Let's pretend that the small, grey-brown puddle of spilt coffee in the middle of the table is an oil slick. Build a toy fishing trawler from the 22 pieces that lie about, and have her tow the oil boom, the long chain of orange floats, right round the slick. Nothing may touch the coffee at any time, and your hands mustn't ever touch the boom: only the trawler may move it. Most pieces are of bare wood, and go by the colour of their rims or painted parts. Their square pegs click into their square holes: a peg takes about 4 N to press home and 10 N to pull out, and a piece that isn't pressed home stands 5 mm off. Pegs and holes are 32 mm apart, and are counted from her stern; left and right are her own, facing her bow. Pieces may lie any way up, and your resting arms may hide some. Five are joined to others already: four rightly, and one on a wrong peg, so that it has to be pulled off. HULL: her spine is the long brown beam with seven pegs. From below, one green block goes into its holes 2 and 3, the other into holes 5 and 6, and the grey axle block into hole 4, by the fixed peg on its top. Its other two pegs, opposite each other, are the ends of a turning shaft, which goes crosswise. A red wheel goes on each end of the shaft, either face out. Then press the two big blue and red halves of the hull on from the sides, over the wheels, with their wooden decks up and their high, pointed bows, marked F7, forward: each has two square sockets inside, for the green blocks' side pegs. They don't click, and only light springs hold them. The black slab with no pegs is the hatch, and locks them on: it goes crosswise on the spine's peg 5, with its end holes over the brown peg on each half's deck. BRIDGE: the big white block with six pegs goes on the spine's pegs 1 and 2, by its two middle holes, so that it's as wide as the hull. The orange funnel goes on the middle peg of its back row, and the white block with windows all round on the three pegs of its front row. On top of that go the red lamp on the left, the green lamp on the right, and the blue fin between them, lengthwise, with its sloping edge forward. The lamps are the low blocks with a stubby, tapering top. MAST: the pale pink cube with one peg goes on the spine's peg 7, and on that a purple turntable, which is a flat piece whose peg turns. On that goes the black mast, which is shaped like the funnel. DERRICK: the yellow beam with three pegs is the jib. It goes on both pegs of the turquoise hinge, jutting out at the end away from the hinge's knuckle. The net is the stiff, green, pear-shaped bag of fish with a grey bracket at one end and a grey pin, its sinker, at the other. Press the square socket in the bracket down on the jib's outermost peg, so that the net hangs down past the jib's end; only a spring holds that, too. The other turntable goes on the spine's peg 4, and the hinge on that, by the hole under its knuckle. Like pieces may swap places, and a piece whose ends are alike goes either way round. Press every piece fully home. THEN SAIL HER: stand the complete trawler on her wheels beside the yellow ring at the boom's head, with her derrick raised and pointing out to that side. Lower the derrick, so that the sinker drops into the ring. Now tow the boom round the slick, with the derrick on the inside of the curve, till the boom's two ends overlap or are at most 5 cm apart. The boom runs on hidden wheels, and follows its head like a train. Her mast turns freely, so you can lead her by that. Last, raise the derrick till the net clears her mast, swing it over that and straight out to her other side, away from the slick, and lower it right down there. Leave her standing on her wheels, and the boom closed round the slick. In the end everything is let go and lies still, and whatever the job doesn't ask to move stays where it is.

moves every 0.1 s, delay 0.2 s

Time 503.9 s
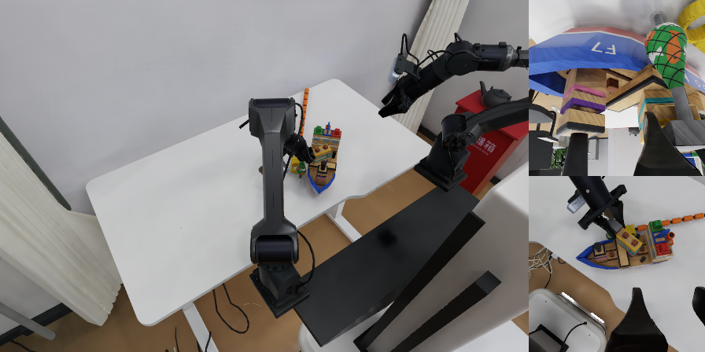C549 R580648446447582521535499594049 L535704453557578527457500590031

L500497497493503514490
L501494498492505516490
L502492499492506517490
L502489502492511516490
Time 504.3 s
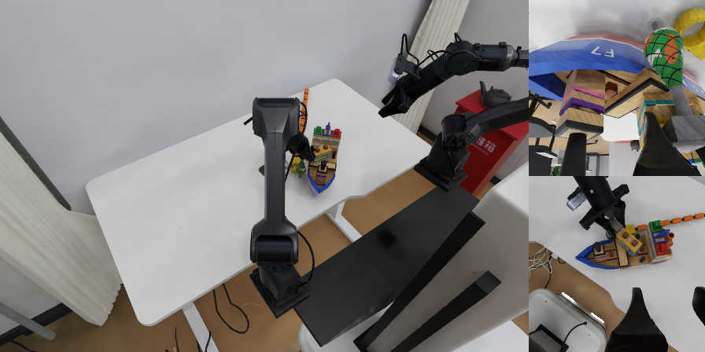C549 R580648446447582521535499594049 L535704453548585522458501591031

L502488504493515515490
L502488504493517515490
L502488503493518515490
L504488503494517516490
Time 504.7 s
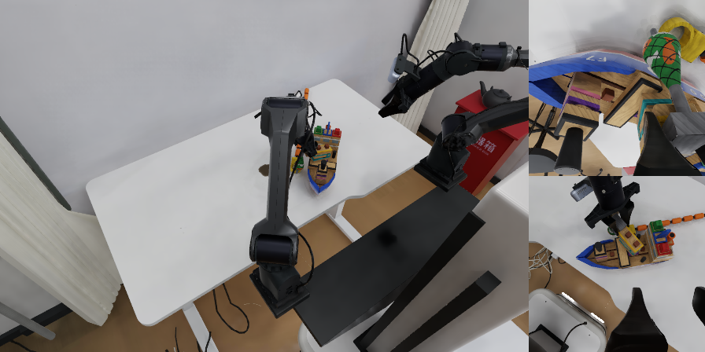C549 R580648446447582521535499594049 L535701455532594512469498595031

L505489503494517517490
L507489502495516517490
L508489501496516517490
L508490499496516517490
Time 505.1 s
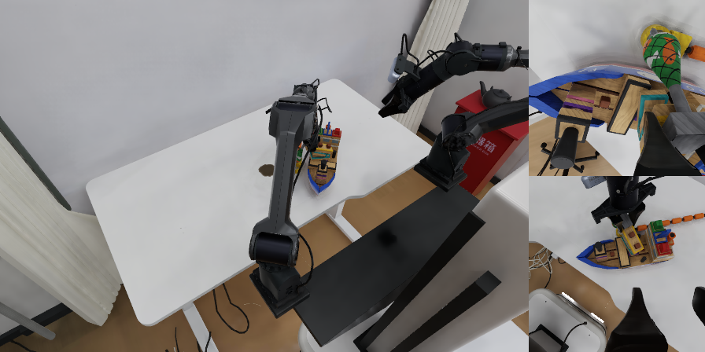C549 R580648446447582521535499594049 L536699458518598504486498599031

L509490496496516517490
L505495495496511506490
L501499494496507495490
L499501494496503490490
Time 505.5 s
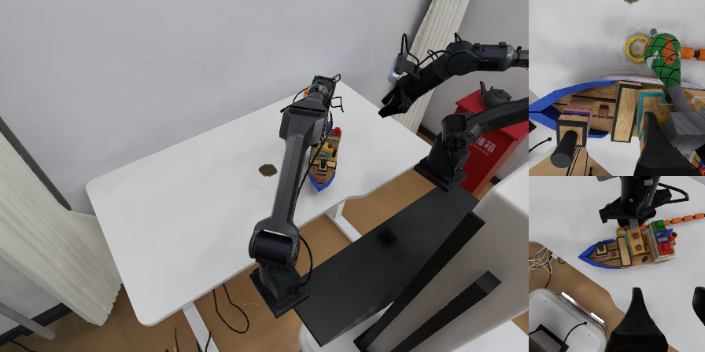C549 R580648446447582521535499594049 L538696461499600503504497600031

L499500494496501488490
L500498494496501489490
L501496494496501492490
L502495494497501495490
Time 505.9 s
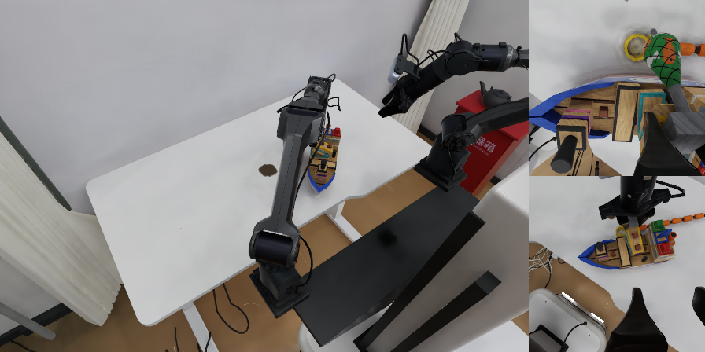C549 R580648446447582521535499594049 L537697461504600502509498600031

L503494494497501496490
L503494494497501497490
L503494494497501497490
L503494494497501498490
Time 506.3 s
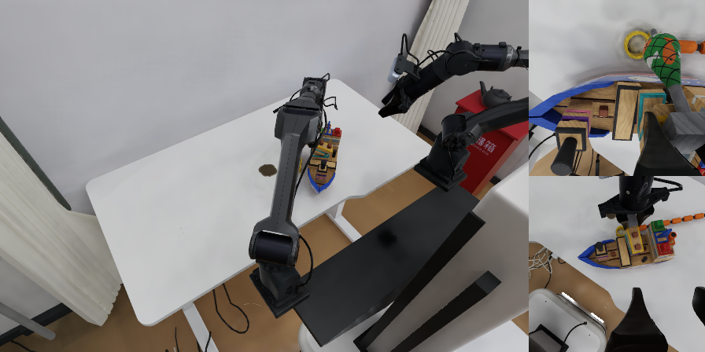C549 R580648446447582521535499594049 L537697461508600502509498600031

L503494495498500498490
L503494495
L503495496
L503495497
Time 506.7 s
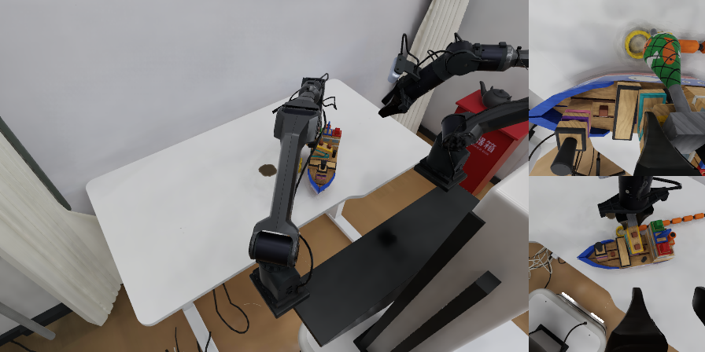C549 R580648446447582521535499594049 L536697461509600501510498600031

L504495500
L504495502
L504495502
L503496502
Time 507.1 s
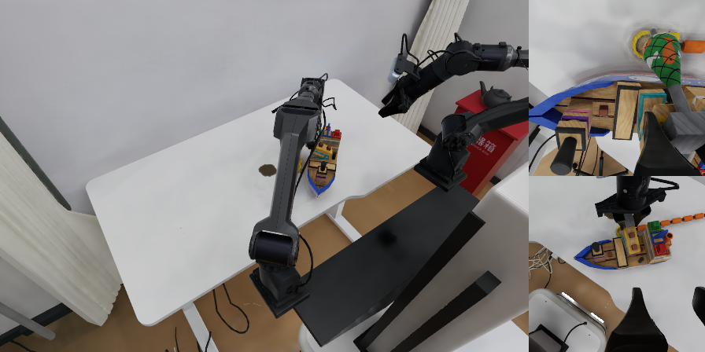C549 R580648446447582521535499594049 L536697459509600498510501600031

L503496502
L503496502
L503496503
L503496503
L503497502
L503497502
L502497502
L502497502
